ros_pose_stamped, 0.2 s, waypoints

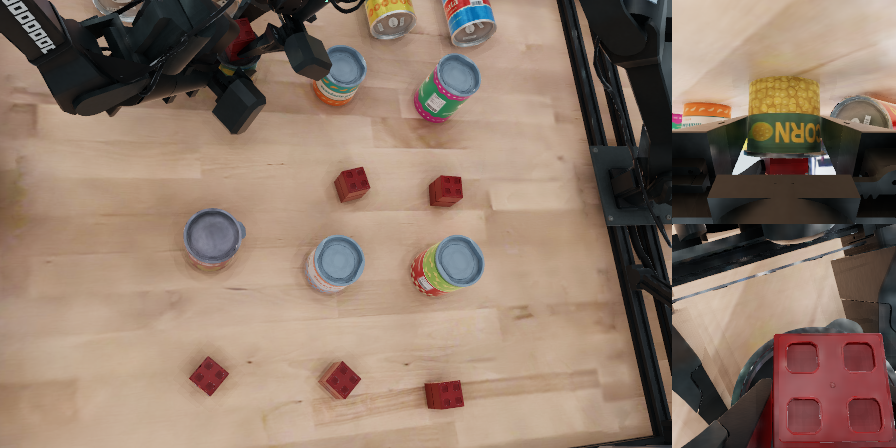R 184 124 70, -22 66 -71, 95 32 0, 32. L 180 131 33, 52 -65 -56, 78 63 -1, 59. Camera -232 206 697, 26 -27 -93, -9 -96 26
right_pose: {position: {x: 0.1840, y: 0.1237, z: 0.0700}, orientation: {x: -0.540, y: -0.752, z: -0.222, w: 0.306}}
right_gripper: {position: 0.0323}
left_pose: {position: {x: 0.1805, y: 0.1311, z: 0.0325}, orientation: {x: 0.378, y: 0.798, z: -0.206, w: 0.422}}
left_gripper: {position: 0.0590}

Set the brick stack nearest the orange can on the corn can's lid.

right_pose: {position: {x: 0.1840, y: 0.1234, z: 0.0694}, orientation: {x: -0.539, y: -0.753, z: -0.221, w: 0.306}}
right_gripper: {position: 0.0459}
left_pose: {position: {x: 0.1805, y: 0.1310, z: 0.0326}, orientation: {x: 0.378, y: 0.797, z: -0.206, w: 0.423}}
left_gripper: {position: 0.0513}
